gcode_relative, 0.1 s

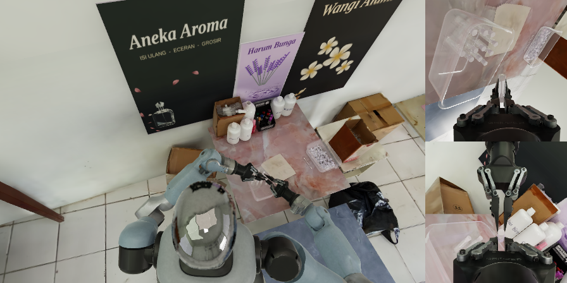R 389 -249 118, 72 65 -25, 61 -41 68, 11. L 368 -243 139, -7 -88 -48, 61 -42 68, 9. Camera -84 -29 1249, 50 3 -86, 5 -100 -1

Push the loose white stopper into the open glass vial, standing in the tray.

T1 G91 G1 X0.0 Y0.1 Z0.3 A0.0 B0.0 C0.0 S0.0
T2 G91 G1 X0.0 Y0.0 Z0.0 A-0.1 B0.1 C-0.1 S24.3
